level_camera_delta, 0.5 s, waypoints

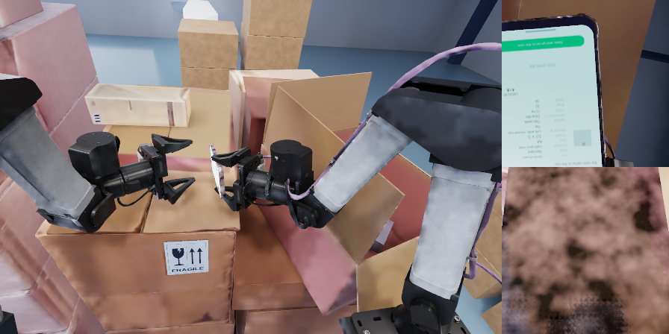R -40 398 447, -85 23 48, 12 96 -26, 74. L -110 380 460, 78 10 62, -4 -98 21, 90. Camera 520, 5 64 77, 100 -8 0

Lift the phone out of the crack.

R499494501503500502488 L520517511497500497500
